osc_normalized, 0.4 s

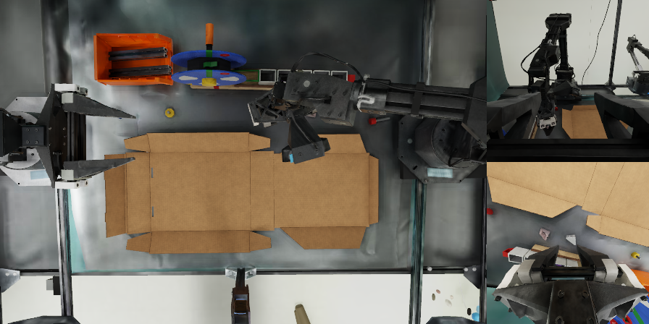R 66 -93 77, -6 -1 -100, -28 96 1, 43. L -4 177 328, -2 -100 1, -100 2 0, 54. Camera -22 5 864, -3 -1 -100, 0 -100 1

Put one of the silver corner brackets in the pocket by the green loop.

[-0.033, 0.009, -0.068, 0.019, -0.121, 0.044, -0.62, 0.000, 0.000, 0.000, 0.000, 0.000, 0.000, -1.00]
